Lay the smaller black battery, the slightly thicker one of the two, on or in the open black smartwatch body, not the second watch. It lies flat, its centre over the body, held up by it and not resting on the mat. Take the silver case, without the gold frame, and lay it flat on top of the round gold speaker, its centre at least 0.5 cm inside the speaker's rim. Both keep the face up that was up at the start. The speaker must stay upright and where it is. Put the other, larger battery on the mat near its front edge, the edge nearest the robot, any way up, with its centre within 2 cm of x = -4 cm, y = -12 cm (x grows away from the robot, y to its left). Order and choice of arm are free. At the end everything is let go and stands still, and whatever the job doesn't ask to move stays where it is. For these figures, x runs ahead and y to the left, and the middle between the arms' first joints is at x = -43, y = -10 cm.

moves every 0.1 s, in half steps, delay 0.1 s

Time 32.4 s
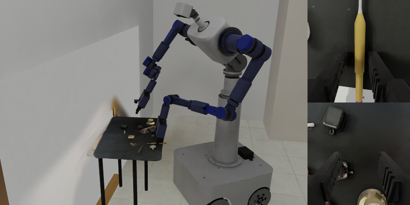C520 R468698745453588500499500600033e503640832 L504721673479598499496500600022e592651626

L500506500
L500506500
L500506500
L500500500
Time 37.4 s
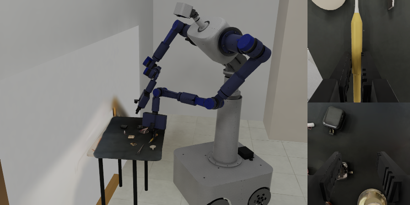C520 R468698745453588500499500600033e503640832 L497715676492598481409500541009e581646650

L499508502
L501508503
L502508501
L500508500
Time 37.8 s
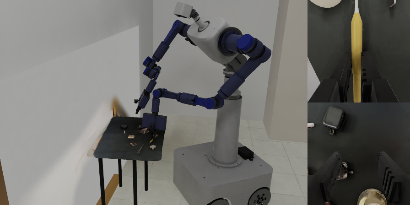C520 R468698745453588500499500600033e503640832 L497717676492598481409500541009e581645650

L499508502
L499508502
L499508502
L500508500
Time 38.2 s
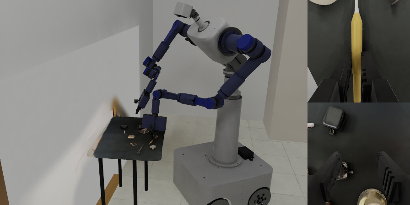C520 R468698745453588500499500600033e503640832 L497718677492598481409500541009e581645650

L502508501
L502508501
L499508502
L499506502
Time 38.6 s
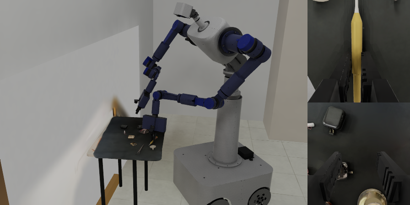C520 R468698745453588500499500600033e503640832 L497720677492598481409500541009e581645651

L500506500
L500506500
L499506502
L499506502e497500490
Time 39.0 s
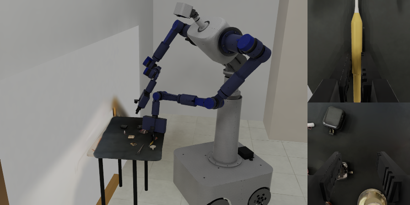C520 R468698745453588500499500600033e503640832 L497721677492598482409500541009e580645651

L500504500e498500489
L500500500
hold
hold
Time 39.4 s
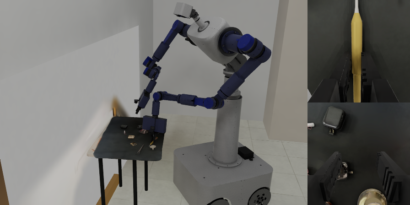C520 R468698745453588500499500600033e503640832 L497721678492598482409500541009e580645650

hold
L500500500500500500504
L500498500
L500498500500500500514
L499500502500500500512
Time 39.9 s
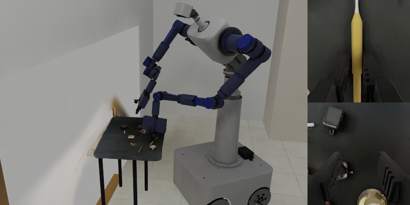C520 R468698745453588500499500600033e503640832 L497721678492598482409500541019e580645650

L499500502500500500505
hold
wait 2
L500478500
L500456500
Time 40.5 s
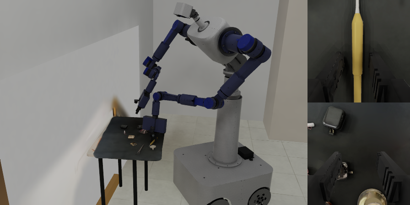C520 R468698745453588500499500600033e503640832 L497720678492598482409500541023e580645649

L509440482
L517432464
L512462472
L505492493
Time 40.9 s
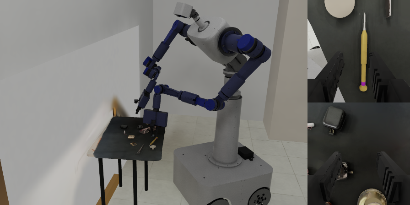C520 R468698745453588500499500600033e503640832 L499708673492598482408500540023e581646646

hold
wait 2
L501502503502502501500e506504500
L500508511509508505500e522512499
L501514520516514510500e543522499
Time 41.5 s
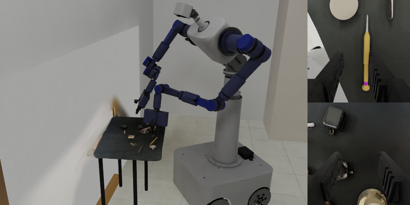C520 R468698745453588500499500600033e503640832 L499708675489598485410497543023e585648646

L504518523522520514500e564530500
L505514521524524521500e583534500
L506506506522522527500e597534501
L507498488518520532500e609530503
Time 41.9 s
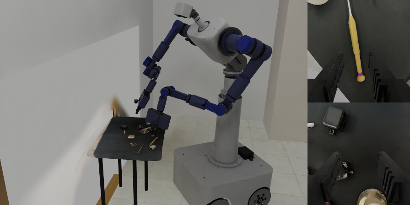C520 R468698745453588500499500600033e503640832 L499710678473596504421475555023e600654646

L508488465512518536500e618524504
L514478443503516537500e619518505
L522470423495512537500e617510506
L526466411490510535500e612502507
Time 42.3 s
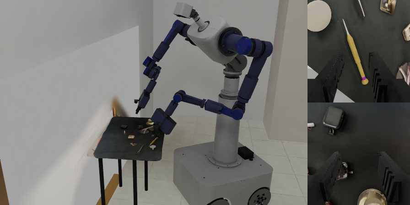C520 R468698745453588500499500600033e503640832 L500705667448584512439453564023e623658647

L529464408485506531500e600496504
L530464417484504526500e584492503
L526472433485502518500e564492504
L518484457490500509500e537494503
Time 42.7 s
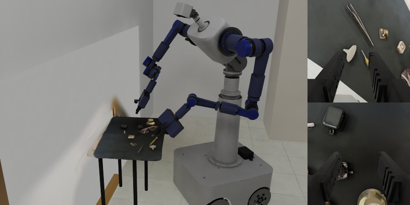C520 R468698745453588500499500600033e503640832 L505697649433574505451450571023e639657647

L508494484e515498501
L501498496
hold
hold
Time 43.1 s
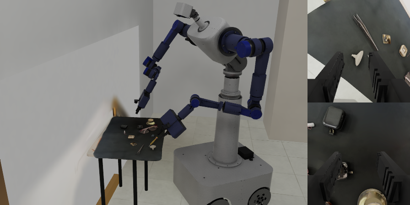C520 R468698745453588500499500600033e503640832 L506697648432573504451451572023e643657648

hold
R500500500500500500521
R500500500500500500521
R500500500500500500510
hold
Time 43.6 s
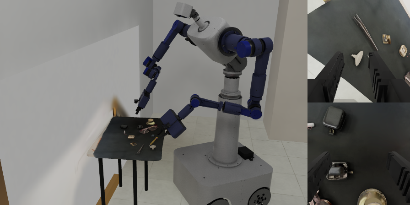C520 R468698745453588500499500600054e503640832 L506697648432573504451451572023e643657648

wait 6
R494500494e502502494
R473500473497504503500e507508475
R450500446494510506500e513512447
R434500425491514507500e520516420
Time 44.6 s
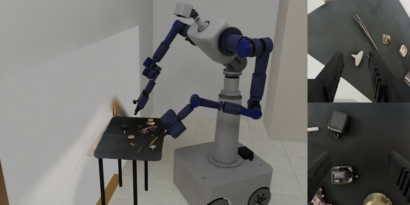C520 R463698740451587499502502600054e505641825 L506696648432573504451451572023e643657648

R428504412491516507500e529516402
R430512411492516504500e536512388
R445520412496516501500e544504378
R466532413499514496500e548496373
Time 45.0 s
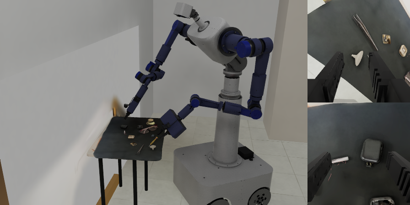C520 R448701722448585501514507599054e512643804 L506696648432573504451451572023e643657648

R493542414501510492500e552486374
R520548420502504488500e555478384
R546550425504500484500e555474396
R562548429504496484500e549468407
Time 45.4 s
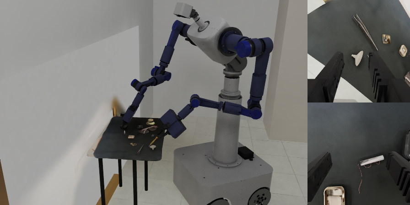C520 R450711705455589505519503598054e522639781 L506696648432573504451451572023e643657648

R566540437503494486500e542470426
R558530451502494488500e530474445
R539516469501496492500e518484468
R517504489e509494488
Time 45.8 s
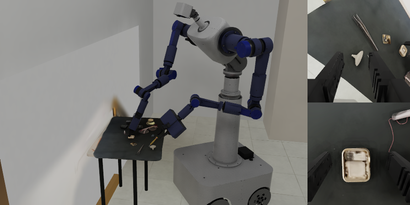C520 R462718695463593505515500599054e529635768 L506696648432573504451451572023e643657648

R503500499
hold
hold
hold
R498502499500498500490
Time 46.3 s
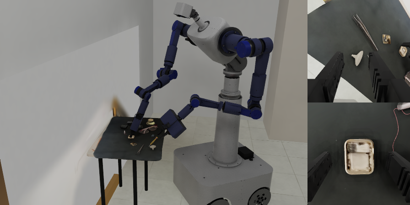C520 R462718695463593505515500599054e529634767 L506696648432573504451451572023e643657648

R496506501500496500490
R496506501500496500495
R496506499
R498508499
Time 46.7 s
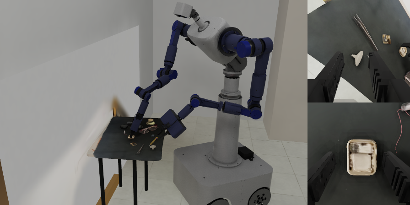C520 R462719695463593505512500599045e529634767 L506696648432573504451451572023e643657648

R500508500
R500508500
R500508500
R500506500
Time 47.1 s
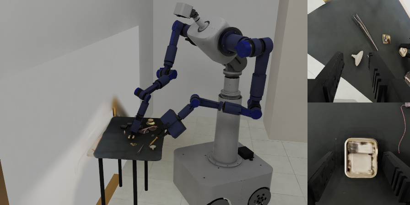C520 R462721695463593504512500599045e529634767 L506696648432573504451451572023e643657648

R500504500
R498506499
R498506499
R500504500
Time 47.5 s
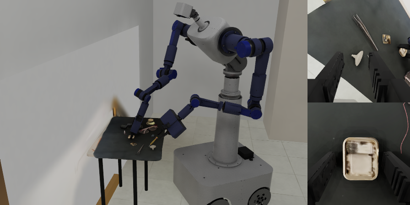C520 R462721695463593505512500599045e529634767 L506696648432573504451451572023e643657648

R500500500
hold
hold
hold
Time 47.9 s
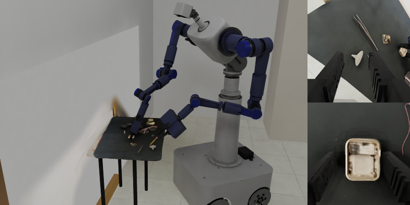C520 R462721694463593504512500599044e528634767 L506696648432573504451451572023e643657648

R500498500500500500491
R500496500500500500491
R500498500500500500485
R500500500500500500488
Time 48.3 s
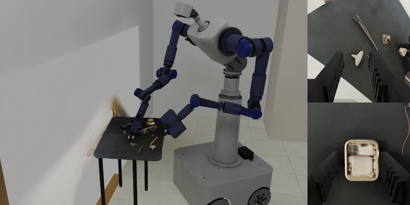C520 R461721694463593504512501599032e528634767 L506696648432573504451451572023e643657648

R500500500500500500493
R502500501500500500494
R500500500500500500494
R500478500500500500504
R500456500
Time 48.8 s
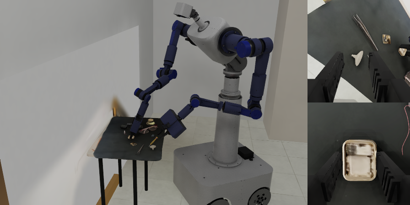C520 R462719694463593504512500599032e529635768 L506696648432573504451451572023e643657648

R511440517500490500500
R522434533500480500500
R534436553500490500500
R538434565
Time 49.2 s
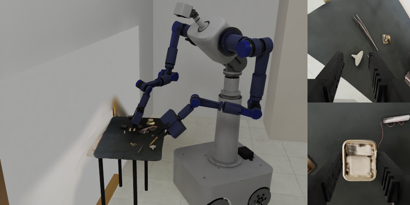C520 R465705701462593501504500600032e533641775 L506696648432573504451451572023e643657648

R524464539
R509494512
hold
hold
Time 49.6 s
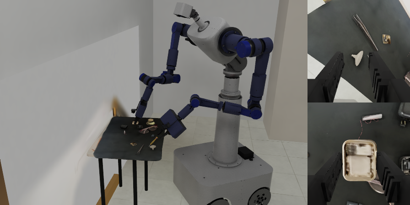C520 R468700706462593502505500600032e536646782 L506696648432573504451451572023e643657648

hold
R498498506499500502500e493504512
R494496521497500508500e477514545
R497496544493498512500e457524589
R514502567493494514500e441526628
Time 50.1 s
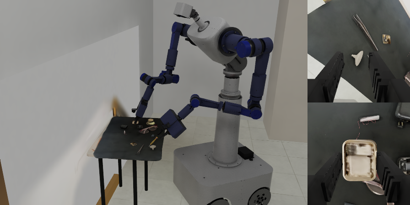C520 R468700710458591498504504600032e531648792 L506696648432573504451451572023e643657648

R543516592497490509500e432516654
R575532616501486503500e429500666
R595540638506486496500e436484666
R602542647509488488490e446472649
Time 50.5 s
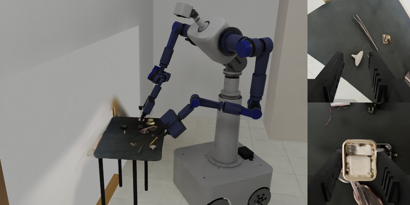C520 R483705733456590494496505600032e519649821 L506696648432573504451451572023e643657648

R589534630511490487490e462468618
R556520586510494491504e477476570
R521508535e492490529
R504502508500500500490
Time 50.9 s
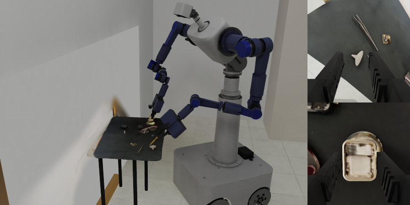C520 R496710751463593497492499600032e512645840 L506696648432573504451451572023e643657648

hold
R500500500500500500504
hold
R497502501500500500490
